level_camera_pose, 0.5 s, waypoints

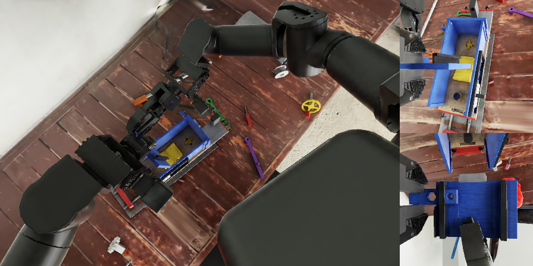R -188 719 205, -67 25 -70, -25 -96 -11, 18. L -144 672 141, 6 95 29, -67 26 -70, 8. Camera 953, 0 96 27, 100 0 0
R453680301433525430475404489018 L464668285506595529433526430008

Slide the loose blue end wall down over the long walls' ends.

R453680301432526431475404489036 L464668285506595529433526430000
